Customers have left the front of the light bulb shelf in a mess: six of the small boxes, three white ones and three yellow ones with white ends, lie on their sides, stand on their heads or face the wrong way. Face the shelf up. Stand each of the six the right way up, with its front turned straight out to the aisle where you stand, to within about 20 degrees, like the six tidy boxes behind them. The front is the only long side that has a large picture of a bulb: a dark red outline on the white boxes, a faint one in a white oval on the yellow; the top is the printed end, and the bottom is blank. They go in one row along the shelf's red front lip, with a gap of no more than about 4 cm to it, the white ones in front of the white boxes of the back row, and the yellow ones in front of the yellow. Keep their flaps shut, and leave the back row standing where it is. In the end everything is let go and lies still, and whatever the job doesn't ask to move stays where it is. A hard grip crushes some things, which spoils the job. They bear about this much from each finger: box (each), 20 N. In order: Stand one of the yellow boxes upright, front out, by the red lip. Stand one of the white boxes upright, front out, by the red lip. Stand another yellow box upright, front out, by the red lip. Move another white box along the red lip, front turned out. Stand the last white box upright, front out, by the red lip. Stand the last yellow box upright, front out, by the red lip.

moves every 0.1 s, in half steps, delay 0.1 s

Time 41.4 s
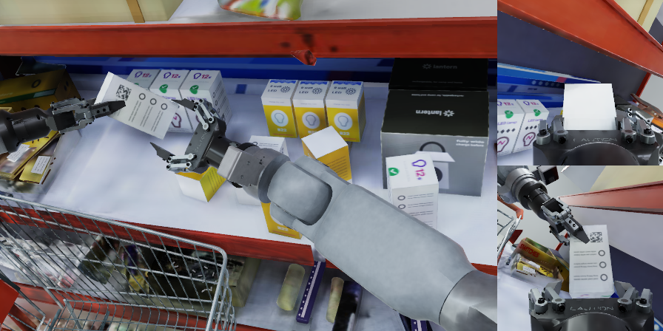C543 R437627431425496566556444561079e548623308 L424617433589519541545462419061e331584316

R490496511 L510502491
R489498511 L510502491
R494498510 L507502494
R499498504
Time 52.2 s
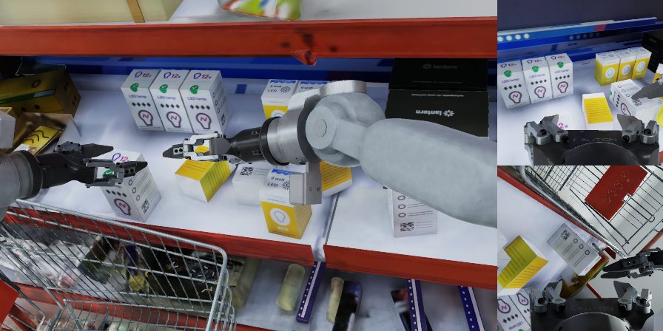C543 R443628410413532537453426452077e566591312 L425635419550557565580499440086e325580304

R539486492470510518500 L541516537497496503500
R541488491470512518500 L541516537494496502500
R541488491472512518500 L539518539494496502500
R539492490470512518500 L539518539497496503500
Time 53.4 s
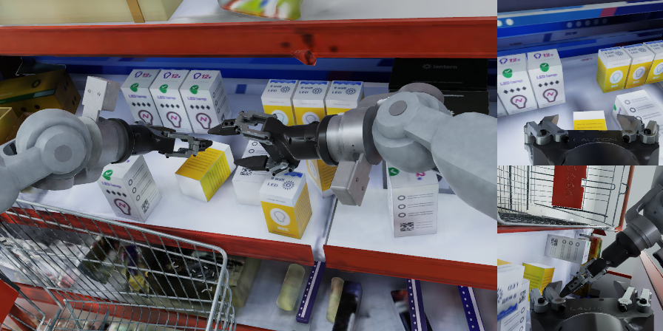C543 R461624409411525538470405493077e575590302 L446647437542565563584499446086e344592331

Re502482506 L509516510
Re502480506 L504512507
L504514507e507486512
L507518504499500502500e508482514
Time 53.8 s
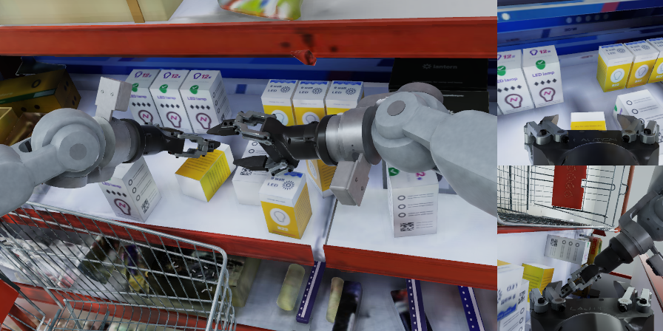C543 R460624409411525538470405493077e575588303 L448650439541565563584498446086e347591334

L505516503
L505514503
L503514505
Re502478506 L505516503
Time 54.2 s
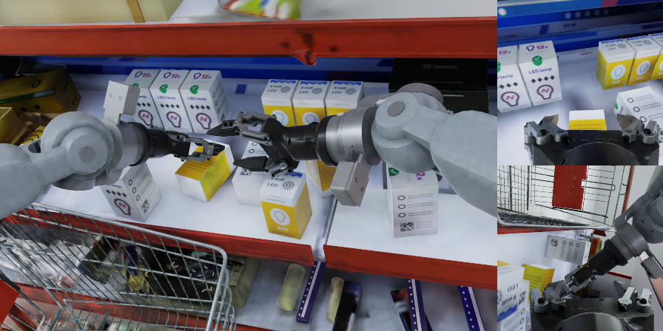C543 R460624408411525538470405493077e575588303 L448653440540566563585499447086e349590335

Re502480506 L502510501e504488507
L502504499e502484506
hold
hold
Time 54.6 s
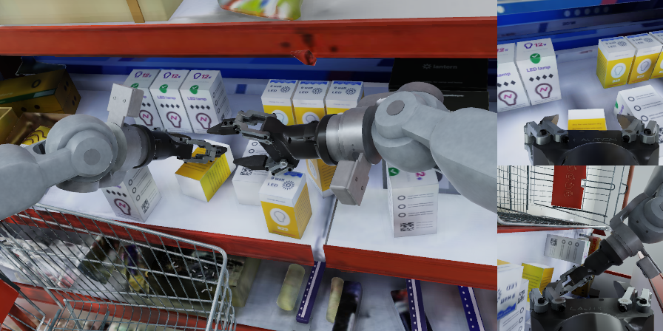C543 R460624409411525538470405493077e575586303 L449654440541566563584499446086e349589336

hold
hold
hold
hold
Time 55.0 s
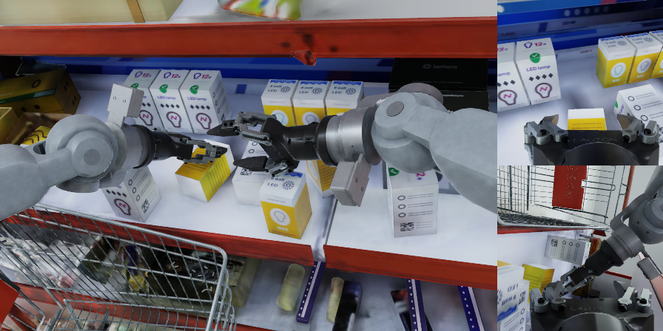C543 R460624408411525538470405493077e575586303 L449654440541566563584499446086e350589336

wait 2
L499524502498496499495
L495546505498494499495
L496558501498496501491
L496550501501500502491
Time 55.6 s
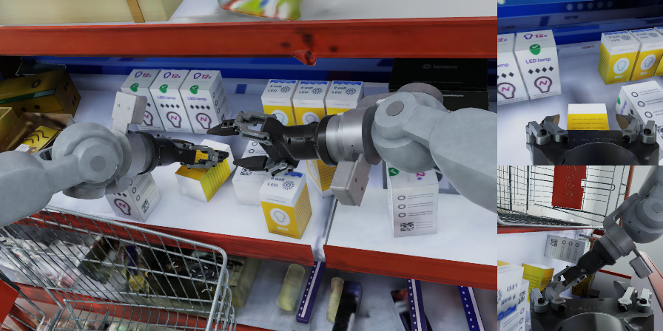C543 R460624409411525538470405493077e575586303 L449660441540566563586498448082e350590337

L500528500501500502491
L498518499500500500491
L500512500500500500491
L498512499501500502491
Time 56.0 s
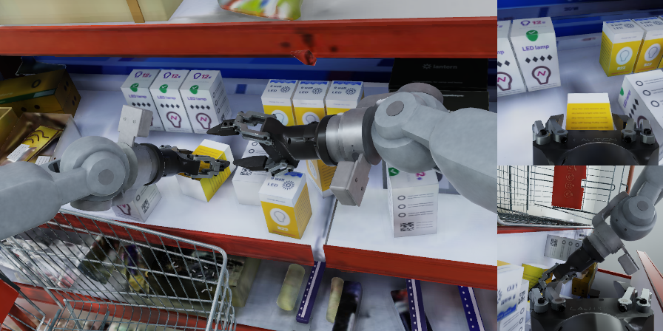C543 R460624409411525538470405493077e575586303 L449665441540566563586498448069e351592337

L500506500501500502491
L500504500500500500491
L500502500500500500491
L500502500500500500491
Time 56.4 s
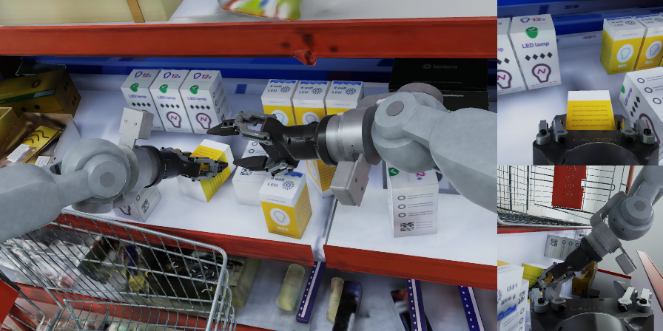C543 R460624409411525538470405493077e575586303 L449666441540566564586498448058e352593337

L499502498500500500491
L499502498500500500491
L500502500500500500491
L500474500500500500495
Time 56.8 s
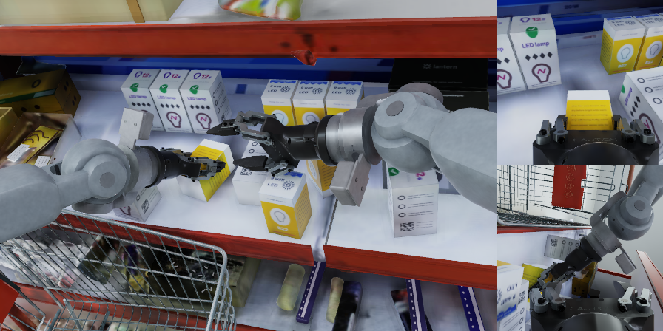C543 R460624409411525538470405493077e575586303 L449666441540566564586498448054e351593337

L499446498500500500495
L501450504502500499495
L503476503502500499506
hold
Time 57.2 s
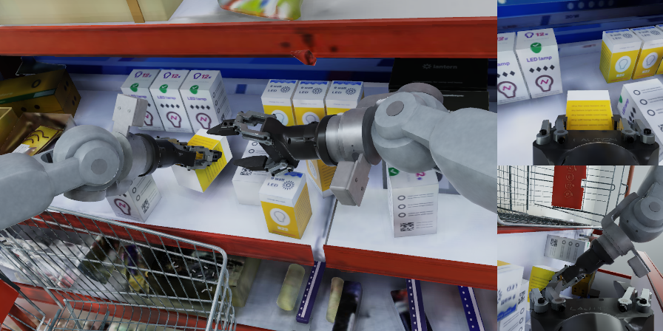C543 R460624409411525538470405493077e575586303 L448659441539566564586499448054e350591337

hold
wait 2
R500500500502500499495 L505486497511510503500
R500500500500500500495 L511476493521522509500
L510474489525526510500
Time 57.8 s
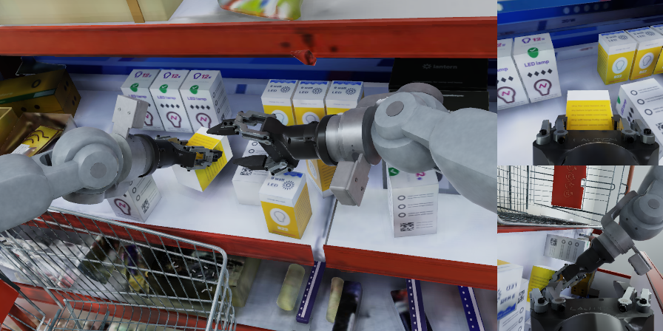C543 R460624409411525539470405493074e575586303 L449657440542563565581506442054e349590336

L510472489527524509500
L509476487526524512500
Re499486504 L513474488526524512500
Re499482504 L510472491526524512500
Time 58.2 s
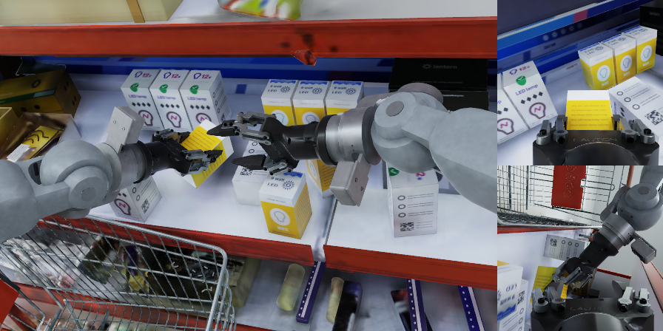C543 R460624408411525538470405493073e575585303 L452651439549553569569525432054e345587333

L510476489526524514500
L510476491526522514500
L511478489526522514500
R508490485493504506500 L513480488526522514500
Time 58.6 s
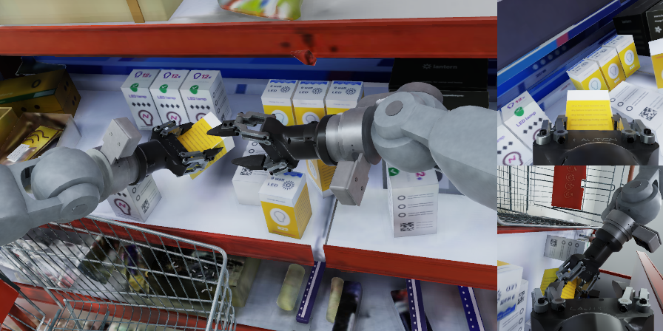C543 R460624408411525538470405493073e576584303 L454646437555546570555542428054e344585332

R515480469485508512500 L515484488527520516500
R520476459479508516500 L517484487527520516500
R518474458479508516500 L519484487529520515500e497506495
R522480465477508516500 L518486489529520515500e497506497
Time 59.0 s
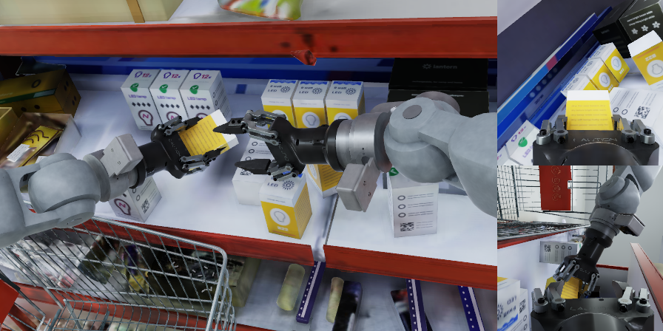C543 R464620404411522541479402506073e580583298 L457642435561538569539562432054e343584331

R521482471477508516500 L519488487527520516500
R524488481477508516500 L518486489527520517500
R526490489476510517500 L520486490527520516500
R530494496475510515500 L520488490527520516500
